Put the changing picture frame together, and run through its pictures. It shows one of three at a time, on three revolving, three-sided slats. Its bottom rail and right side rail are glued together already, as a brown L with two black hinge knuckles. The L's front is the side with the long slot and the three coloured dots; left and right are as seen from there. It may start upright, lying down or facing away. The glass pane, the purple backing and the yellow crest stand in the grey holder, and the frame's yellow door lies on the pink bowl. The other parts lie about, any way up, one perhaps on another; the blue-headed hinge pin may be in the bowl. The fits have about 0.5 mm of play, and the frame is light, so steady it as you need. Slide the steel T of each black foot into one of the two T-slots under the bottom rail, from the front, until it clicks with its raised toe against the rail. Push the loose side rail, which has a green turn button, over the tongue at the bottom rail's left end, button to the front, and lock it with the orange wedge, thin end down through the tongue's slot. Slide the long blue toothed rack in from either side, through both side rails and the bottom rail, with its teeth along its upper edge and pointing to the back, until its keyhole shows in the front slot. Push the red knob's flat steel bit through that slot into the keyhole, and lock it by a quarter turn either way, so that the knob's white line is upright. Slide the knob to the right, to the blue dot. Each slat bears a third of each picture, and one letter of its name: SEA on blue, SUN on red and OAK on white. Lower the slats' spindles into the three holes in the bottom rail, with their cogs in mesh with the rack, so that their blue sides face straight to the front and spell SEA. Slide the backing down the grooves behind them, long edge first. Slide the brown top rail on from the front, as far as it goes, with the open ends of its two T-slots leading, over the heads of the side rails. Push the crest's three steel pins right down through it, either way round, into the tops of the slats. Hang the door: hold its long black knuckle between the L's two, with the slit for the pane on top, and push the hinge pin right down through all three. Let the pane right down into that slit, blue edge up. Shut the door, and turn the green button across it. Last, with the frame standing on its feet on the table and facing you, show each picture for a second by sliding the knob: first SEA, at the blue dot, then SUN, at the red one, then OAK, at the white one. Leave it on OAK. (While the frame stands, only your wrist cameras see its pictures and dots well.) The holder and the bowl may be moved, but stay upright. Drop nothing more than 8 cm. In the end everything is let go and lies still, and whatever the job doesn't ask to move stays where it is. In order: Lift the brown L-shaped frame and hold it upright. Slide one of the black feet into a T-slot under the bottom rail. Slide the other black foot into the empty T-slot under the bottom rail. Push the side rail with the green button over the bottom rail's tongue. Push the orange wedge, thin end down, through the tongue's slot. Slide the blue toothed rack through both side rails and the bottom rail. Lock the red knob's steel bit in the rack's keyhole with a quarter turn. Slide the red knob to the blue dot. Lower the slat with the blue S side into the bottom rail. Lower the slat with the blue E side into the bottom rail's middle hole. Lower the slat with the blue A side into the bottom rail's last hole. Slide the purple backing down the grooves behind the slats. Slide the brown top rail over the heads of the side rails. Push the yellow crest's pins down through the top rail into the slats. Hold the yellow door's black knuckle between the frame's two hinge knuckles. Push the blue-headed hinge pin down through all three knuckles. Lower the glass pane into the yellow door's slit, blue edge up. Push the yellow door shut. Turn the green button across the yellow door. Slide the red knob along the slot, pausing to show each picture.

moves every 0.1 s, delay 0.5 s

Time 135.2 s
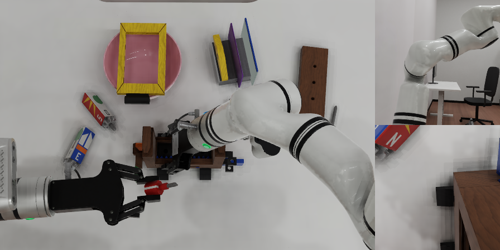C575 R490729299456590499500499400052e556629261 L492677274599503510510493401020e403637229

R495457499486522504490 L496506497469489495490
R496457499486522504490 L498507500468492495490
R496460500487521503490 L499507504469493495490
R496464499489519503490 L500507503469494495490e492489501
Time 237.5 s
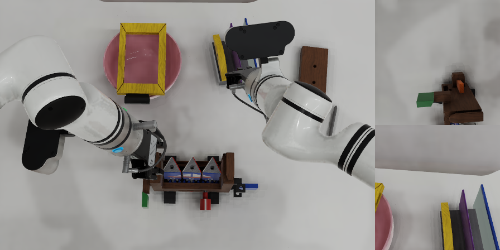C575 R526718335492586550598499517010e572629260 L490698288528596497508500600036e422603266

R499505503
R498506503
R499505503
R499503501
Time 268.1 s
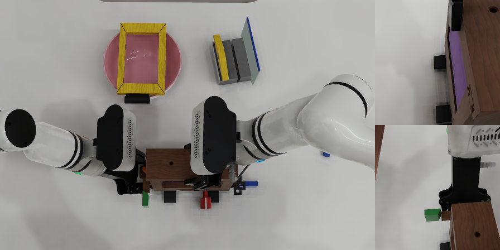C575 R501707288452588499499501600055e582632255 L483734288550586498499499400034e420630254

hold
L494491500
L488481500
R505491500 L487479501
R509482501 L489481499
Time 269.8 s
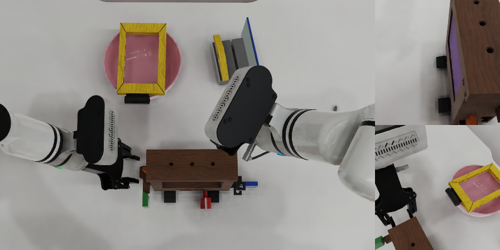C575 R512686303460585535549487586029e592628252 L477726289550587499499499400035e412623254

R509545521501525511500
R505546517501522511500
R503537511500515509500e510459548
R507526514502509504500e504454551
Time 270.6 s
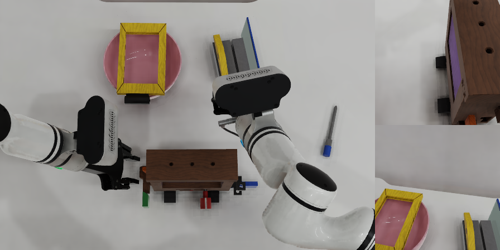C575 R518705324484572567597500523029e579644243 L477726289550587499499499400035e412623254

hold
hold
hold
hold
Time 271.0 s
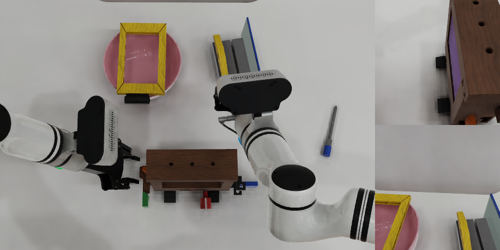C575 R520710326487571570599501517029e580634254 L477726289550587499499499400035e412623254

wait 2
R499508508
R498516515
R495522520
R493523520499499501500
R494520517e480498507
R497514511e484496507
R496511509
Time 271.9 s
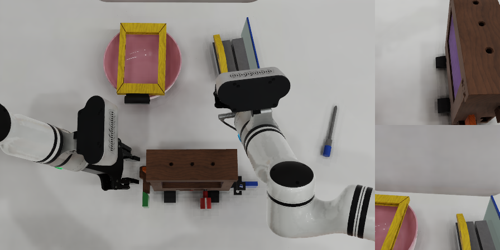C575 R520712329488570570599500517029e578634255 L477726289550587499499499400035e412623254

R496511508
R496510507
R497509505
R497507504
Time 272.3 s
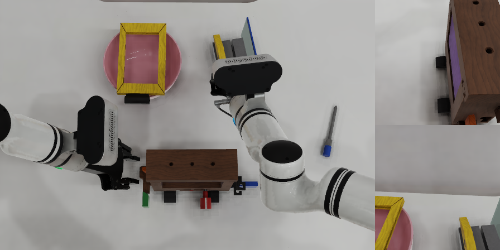C575 R519720337487570570598501517029e571634256 L477726289550587499499499400035e412623254

R497506503e489497503
R496505503e489496504
R496506504
R497506503
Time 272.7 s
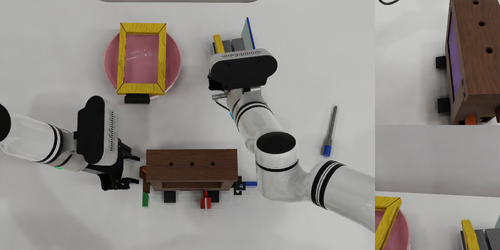C575 R518724340487570570598501518029e566634257 L477726289550587499499499400035e412623254

R498504500
R498502498
R497501498499500500471
R497501498499500500471
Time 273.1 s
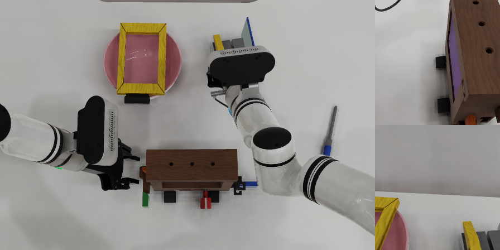C575 R518726343487570570598501518029e563634258 L477726289550587499499499400035e412623254

R498501498500500500484
R500501498500500500490
R499501499500500500490
R499501499500500501490
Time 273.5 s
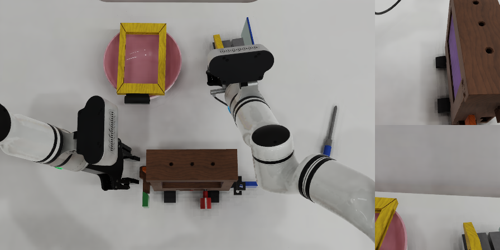C575 R518726343487571570598501517023e561634258 L477726289550587499499499400035e412623254

hold
hold
hold
hold
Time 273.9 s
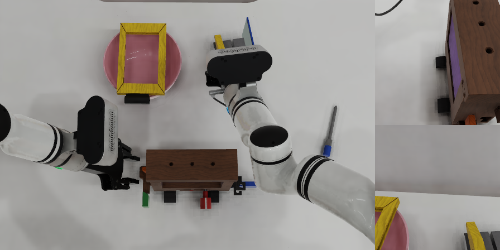C575 R517726343487571570598501518011e560634258 L477726289550587499499499400035e412623254

R500492499
R500484500
R500476502
R500473503
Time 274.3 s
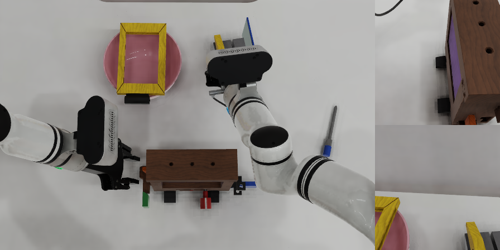C575 R517727343487570570598501518012e561634258 L477726289550587499499499400035e412623254

R500465495497497496490
R501457487493495493490
R500445479490492491490
R500438473488490489490e514446516
R497443467487484491490e516451508
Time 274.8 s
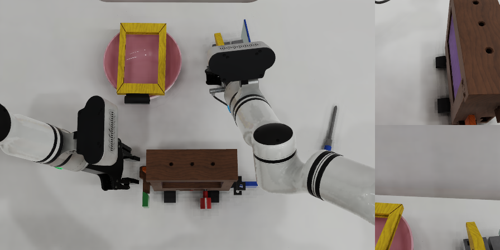C575 R517721342486571569598502517012e565629261 L477726289550587499499499400035e412623254

R494453461484480494490
R495467461485476497490
R492474464488474502490
R492480465491473506490
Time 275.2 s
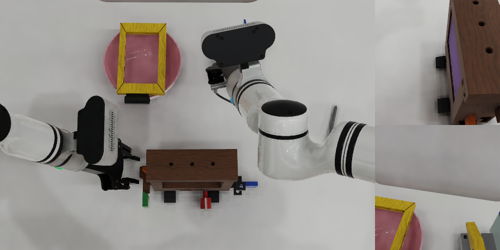C575 R517704334489581558596494526011e572613267 L477726289550587499499499400035e412623254

R492480468494473509490
R492487471498473512490
R492493472501474514490
R493506473505475515490
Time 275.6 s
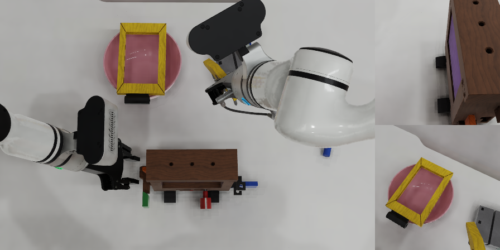C575 R514688317480592533581496558011e579597269 L477726289550587499499499400035e412623254

R492513475508476516490
R493520476508478515490
R492521479508480515490
R495517486505487511490
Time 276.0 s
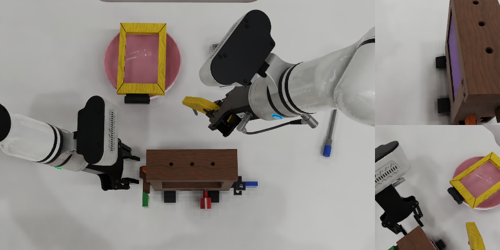C575 R510682302458590514548509587012e590598264 L477726289550587499499499400035e412623254

R498512490502492507490
R499504497502496503490
R501502500
hold
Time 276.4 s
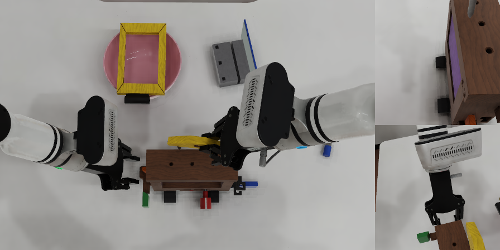C575 R506687291436577504510504599011e599612255 L477726289550587499499499400035e412623254

R501501502
R501501502
hold
hold
